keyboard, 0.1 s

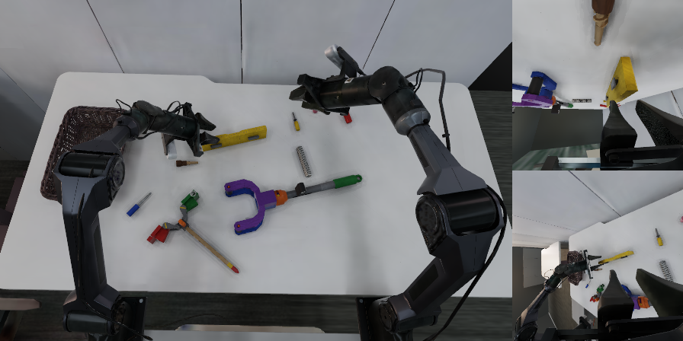R 123 637 474, -63 68 38, 73 68 -1, 38. L -105 833 489, 69 70 20, -27 0 96, 37. Camera 903, 2 91 41, 100 -3 0

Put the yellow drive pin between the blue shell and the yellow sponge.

R> d3 f20 w7 q1 l4 x1 L> x1
